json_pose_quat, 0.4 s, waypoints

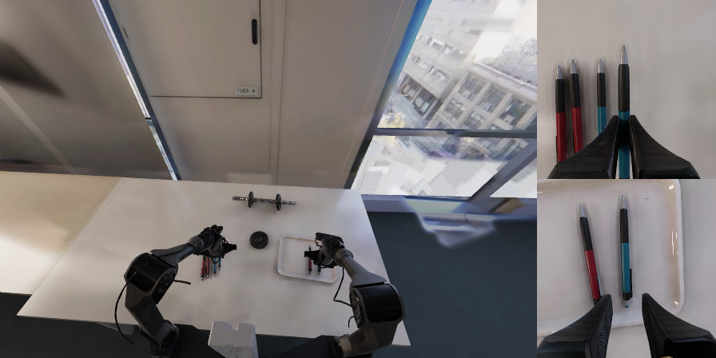R 289 -256 68, 14 -3 -99, -17 -99 1, 29. L 306 195 53, 18 5 -98, 22 -98 -1, 9. Camera -100 -42 952, 71 4 -71, 6 -100 1
{"right": {"position": [0.289, -0.256, 0.068], "rotation": [0.010, 0.994, -0.086, 0.070], "gripper": 0.029}, "left": {"position": [0.306, 0.195, 0.053], "rotation": [0.015, -0.989, -0.110, -0.095], "gripper": 0.009}}

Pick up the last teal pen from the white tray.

{"right": {"position": [0.292, -0.255, 0.063], "rotation": [0.011, 0.993, -0.088, 0.073], "gripper": 0.030}, "left": {"position": [0.301, 0.196, 0.050], "rotation": [0.018, -0.990, -0.110, -0.087], "gripper": 0.000}}
